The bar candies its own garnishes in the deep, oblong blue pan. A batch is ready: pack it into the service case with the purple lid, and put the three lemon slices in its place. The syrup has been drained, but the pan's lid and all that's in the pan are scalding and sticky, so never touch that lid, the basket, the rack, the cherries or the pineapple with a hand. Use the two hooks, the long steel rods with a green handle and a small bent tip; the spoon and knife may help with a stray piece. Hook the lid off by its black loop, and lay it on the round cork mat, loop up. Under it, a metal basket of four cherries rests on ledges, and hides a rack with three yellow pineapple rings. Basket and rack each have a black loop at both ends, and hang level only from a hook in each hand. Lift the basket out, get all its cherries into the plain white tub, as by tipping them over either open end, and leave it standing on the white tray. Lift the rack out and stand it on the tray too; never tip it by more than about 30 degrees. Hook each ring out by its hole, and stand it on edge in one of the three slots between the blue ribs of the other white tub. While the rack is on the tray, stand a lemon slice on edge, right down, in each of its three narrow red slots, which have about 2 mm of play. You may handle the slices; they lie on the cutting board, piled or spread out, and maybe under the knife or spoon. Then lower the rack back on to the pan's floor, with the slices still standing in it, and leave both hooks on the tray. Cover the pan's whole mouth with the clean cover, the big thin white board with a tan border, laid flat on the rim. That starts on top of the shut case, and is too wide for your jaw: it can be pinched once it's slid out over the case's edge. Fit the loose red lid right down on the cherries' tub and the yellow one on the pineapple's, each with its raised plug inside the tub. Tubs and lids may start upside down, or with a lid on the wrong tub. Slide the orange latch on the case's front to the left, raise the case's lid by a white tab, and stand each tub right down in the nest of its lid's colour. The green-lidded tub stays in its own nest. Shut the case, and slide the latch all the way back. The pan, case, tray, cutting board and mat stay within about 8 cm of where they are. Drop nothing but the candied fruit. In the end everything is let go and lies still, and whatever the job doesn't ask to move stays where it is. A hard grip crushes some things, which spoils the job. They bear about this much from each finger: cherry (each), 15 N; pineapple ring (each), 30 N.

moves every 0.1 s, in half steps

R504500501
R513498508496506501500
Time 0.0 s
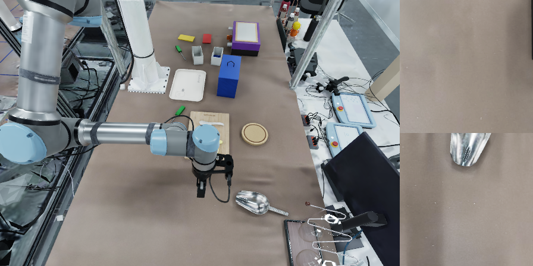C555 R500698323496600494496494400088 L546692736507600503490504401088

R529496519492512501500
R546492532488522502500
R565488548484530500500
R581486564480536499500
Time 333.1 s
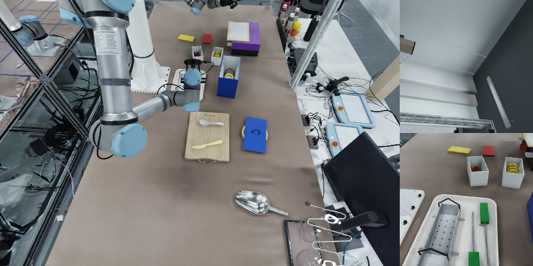C555 R489707484498571571600500502045 L577678685569461439488411543037

L386668460578534512500
L388656472570534511500
L395638483560532511500
L406618492550528510500
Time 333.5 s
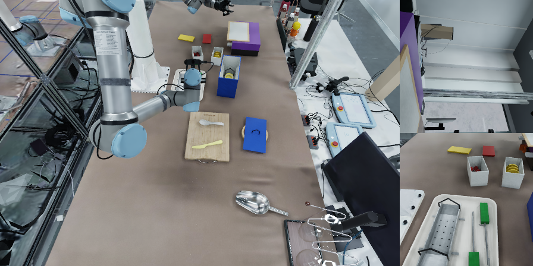C555 R489707484498571571600500502045 L564697681560486422496401515037

L421594498539522509500
L442568501529516506500
L462542503519510504500
L478524501510506503500
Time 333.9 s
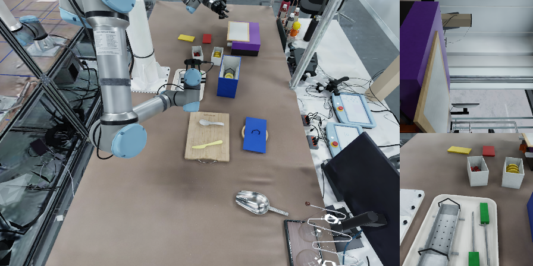C555 R489707484498571571600500502045 L556706681554498416500400501037

L490512499
L496504499
hold
hold
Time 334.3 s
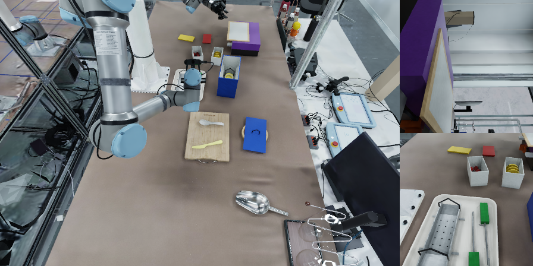C555 R489707484498571571600500502045 L555707681553500415500400500037

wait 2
L500512500
L500524500
L500536500
L502536500
L502538500
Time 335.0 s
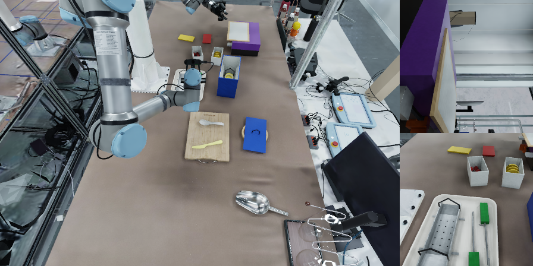C555 R489707484498571571600500502045 L555710681553500415500400500037

L500542500
L500544498
L500540498
L500540498
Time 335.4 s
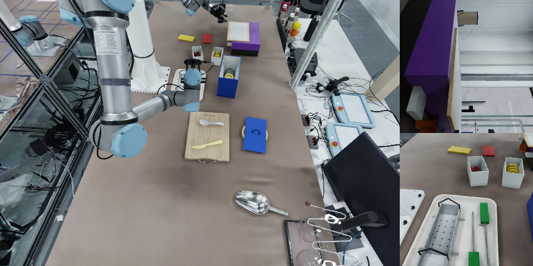C555 R489707484498571571600500502045 L555715681553500415500400500037

L500542498
L500546500
L500540500
L503530496
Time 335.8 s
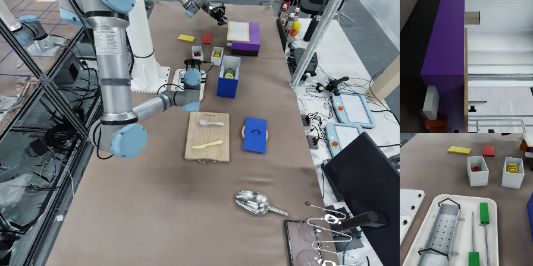C555 R489707484498571571600500502045 L555720681553500415500400500037

L505518491
L507510489
L508506487
L512504482
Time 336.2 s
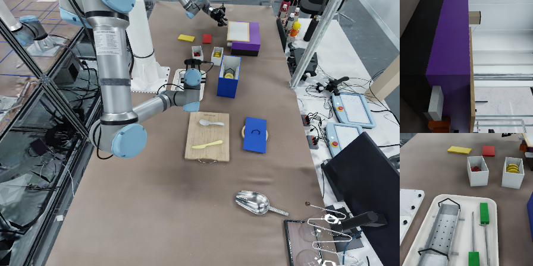C555 R489707484498571571600500502045 L555722680553500415500400500037

L515502478
L517502476
L517502474
L517500474
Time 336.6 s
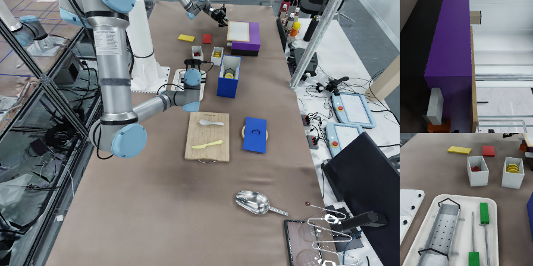C555 R489707484498571571600500502045 L557722677553500416500400500037

L515500476
L513500478
L512500480
L510500483
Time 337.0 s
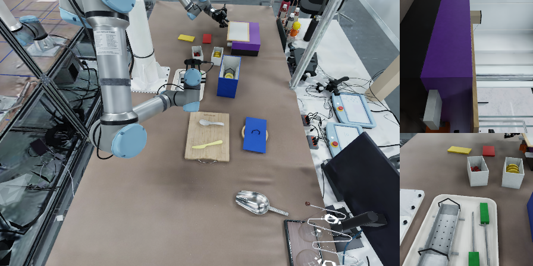C555 R489707484498571571600500502045 L559722675553500416500400500037

L510500483
L510500483
L508500485
L508500485
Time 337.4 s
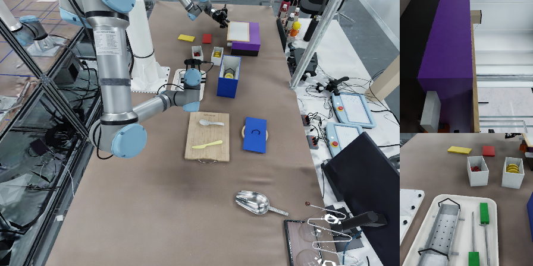C555 R489707484498571571600500502045 L560722673553500416500400500037

L506500487
L506500487
L507500489
L507500489
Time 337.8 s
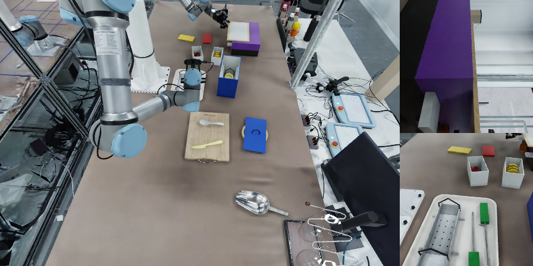C555 R489707484498571571600500502045 L560722672553500416500400500037

L507500489
L507500489
L505500489
L505500489
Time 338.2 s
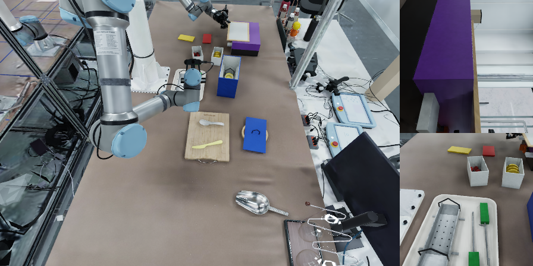C555 R489707484498571571600500502045 L561722672553500416500400500037

L505500489
L505500489
L507500489
L505500491
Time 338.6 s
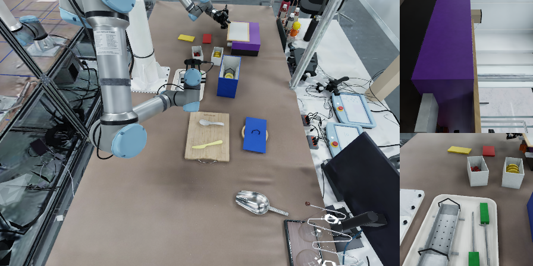C555 R489707484498571571600500502045 L561722671553500416500400500037

L505500493
L503500494
L501500496
hold
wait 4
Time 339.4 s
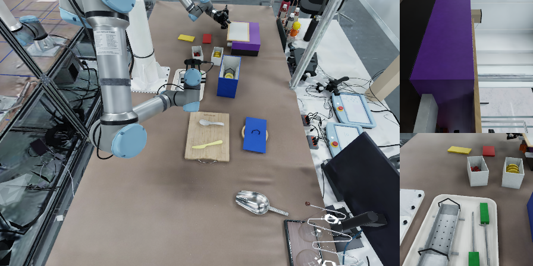C555 R489707484498571571600500502045 L562722670553500416500400500037

L502498498500500500463
L502498500500500500463
L502500500500500500463
hold
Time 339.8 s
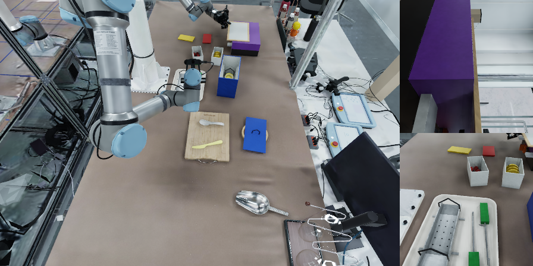C555 R489707484498571571600500502045 L562722670553500415500400500024

L500500502500500500476
L500500502500500500491
L500500502500500500494
L500500502500500500494
L500500502500500500494
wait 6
L500454500
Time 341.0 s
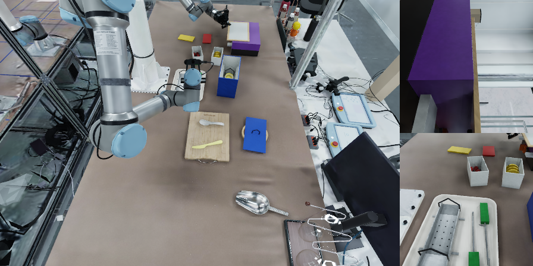C555 R489707484498571571600500502045 L562722670553500415500400500006

L500408500
L496374482
L490354467
L485348441
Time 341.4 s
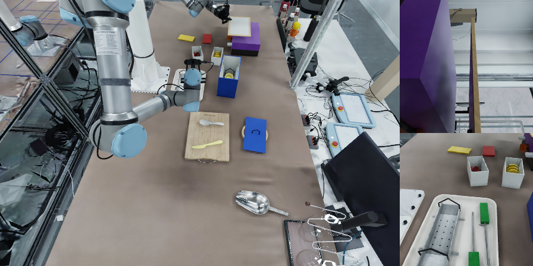C555 R489707484498571571600500502045 L562709668553500415500400500006

L480346420
L481382432
L486418449
L490452471
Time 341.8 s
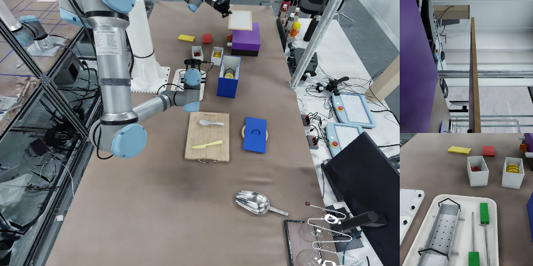C555 R489707484498571571600500502045 L560694660553500415500400500006

L494476487
L497488494
L498496498
hold
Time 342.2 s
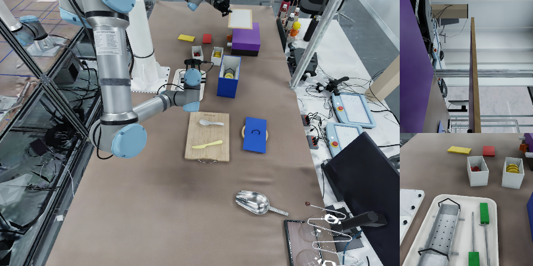C555 R489707484498571571600500502045 L560692659553500415500400500006

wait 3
L504506481
L513514430500502500494
L519526350500504498494
L520534256500506498494
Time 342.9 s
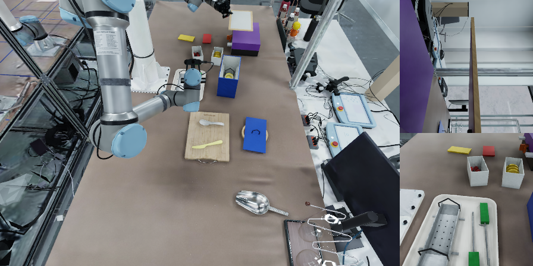C555 R489707484498571571600500502045 L560693655553500415500400500006

L513528283
L497532218498506498494
L491522283
L467524220
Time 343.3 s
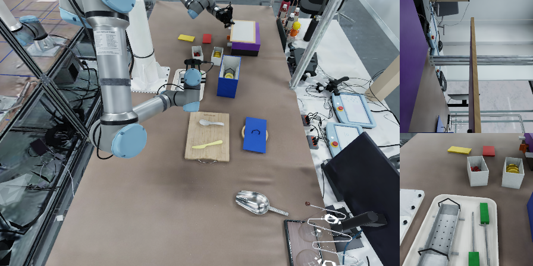C555 R489707484498571571600500502045 L562697622551499414499400500006

L469516284
L437514222500504500494
L445510287
L412504237
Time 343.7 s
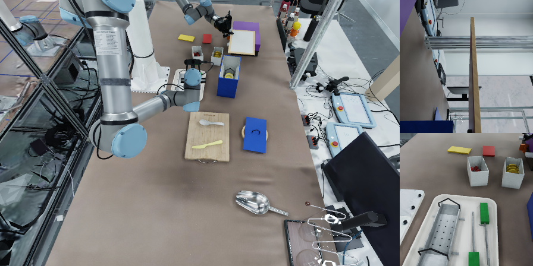C555 R489707484498571571600500502045 L556699592550499413499400501006

L428500299
L400492265500504500494
L380484255502504502494
L399486305
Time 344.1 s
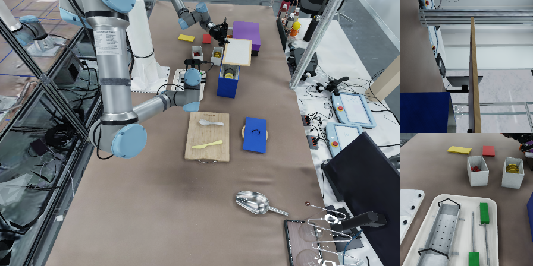C555 R489707484498571571600500502045 L545699565549500413500400500006

L397480320
L416482363
L440486405
L462490440
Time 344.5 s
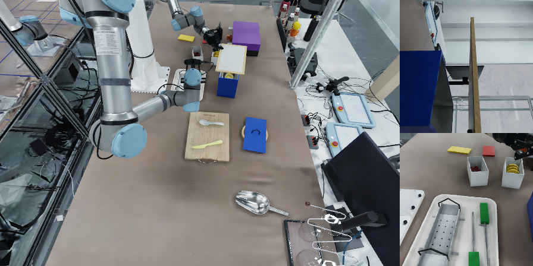C555 R489707484498571571600500502045 L535697547548500412500400500006

L478494467
L488496483
L493498491
L497498494
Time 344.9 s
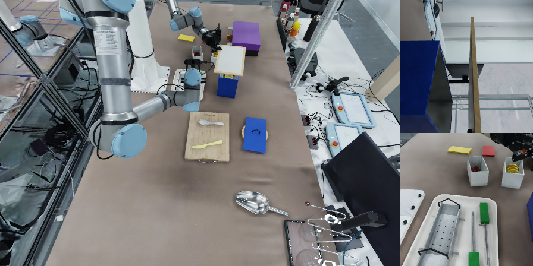C555 R489707484498571571600500502045 L533697544548501412500400499006

L498498496
L498498496
L498498496
L499508496
L499518496
L499526496
L499532496
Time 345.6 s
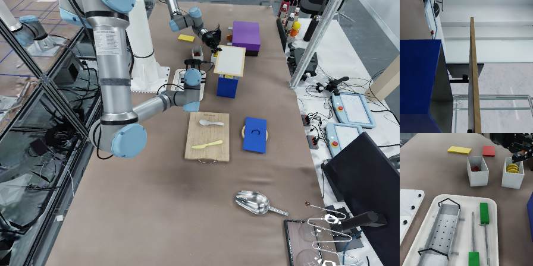C555 R489707484498571571600500502045 L533698544548500412500400500006

L499532496
L500530498
L500524498
L500522498
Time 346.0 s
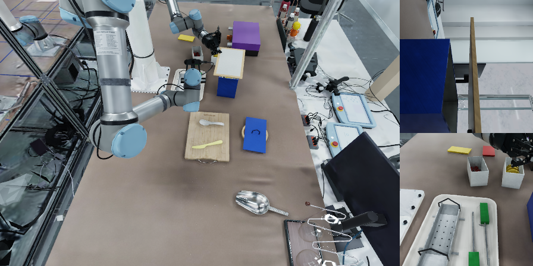C555 R489707484498571571600500502045 L533701544548500412500400500006

L500520498
L500520498
L500520498
L502518498
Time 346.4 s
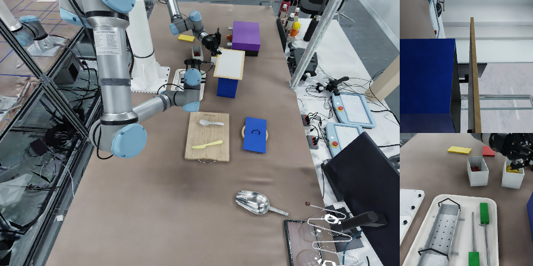C555 R489707484498571571600500502045 L533703544548500412500400500006

L502518498498500502494
L500516498
L500516498
L500514500
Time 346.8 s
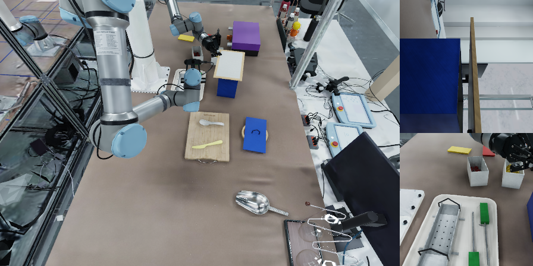C555 R489707484498571571600500502045 L533705543548500412501400500006

L500512500
L500512500
L500510498
L500510498
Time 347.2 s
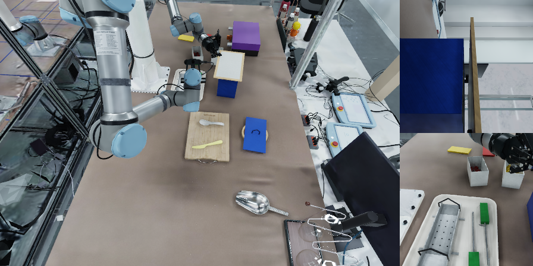C555 R489707484498571571600500502045 L533706543548500412501400500006

L500510498
L500510500
L500510500
L500510500
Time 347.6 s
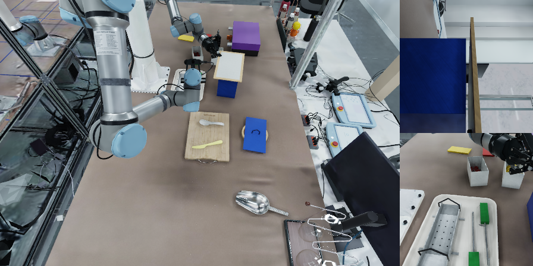C555 R489707484498571571600500502045 L533707543548500412501400500006

L500510500
L500510498
L500510498
L500508498
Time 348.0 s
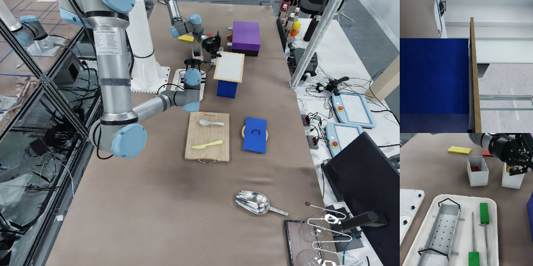C555 R489707484498571571600500502045 L533708543548500412501400500006

L500506500
L500504500
hold
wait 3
L500502500500500500530
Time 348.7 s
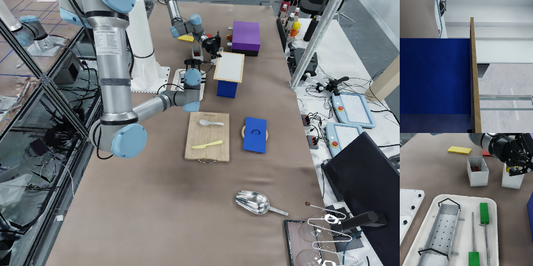C555 R489707484498571571600500502045 L533709543548500412501400501006

L500502500500500500530
L500502500500500500530
L500500500500500500530
L500500500500500500521
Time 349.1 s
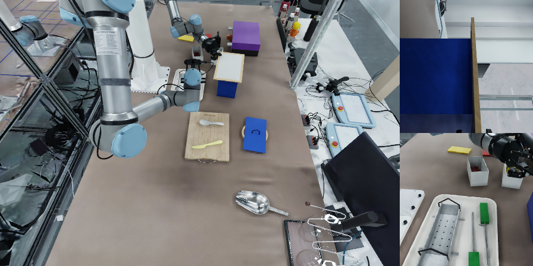C555 R489707484498571571600500502045 L533709543548500412501400500033

L500498498500500500505
L500498498
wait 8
L493498511
L489500522
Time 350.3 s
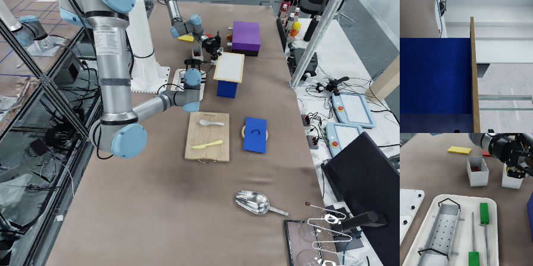C555 R489707484498571571600500502045 L533709543548500412501400500036

L482500533
L482502533
L480502537
L479502539
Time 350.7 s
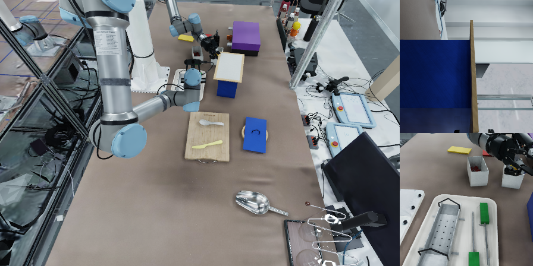C555 R489707484498571571600500502045 L531709547548500412501400500036

L479502541
L480500537
L484500530
L487498524
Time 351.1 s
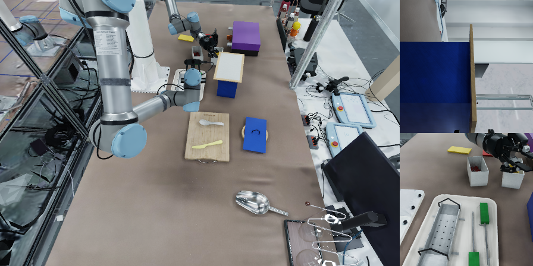C555 R489707484498571571600500502045 L529709551548500412501400500036

L490496517
L492496515
L495492511
L495488509
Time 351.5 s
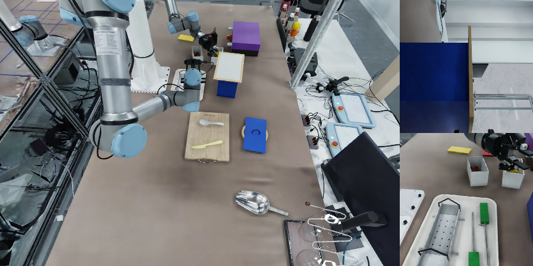C555 R489707484498571571600500502045 L528708553548500412501400501036

L495466511498498500500
L496444513
L489422528487492506500
L483404542477486511500
